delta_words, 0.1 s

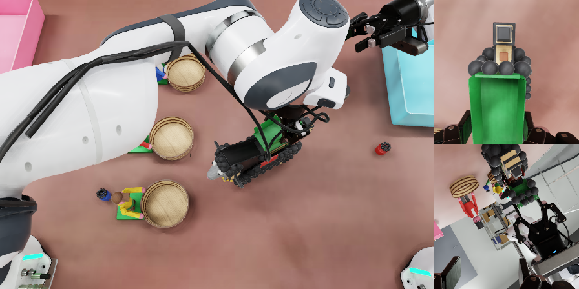R 298 639 504, -87 11 -47, 36 -50 -79, 63. L 122 686 305, -3 100 -4, 48 -2 -87, 55. Camera 896, -2 93 36, 100 2 0

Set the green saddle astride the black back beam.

R right 0 tipaway 0 close 1 L right 14 down 1 away 5 tipaway 2 tipright 1 close 40
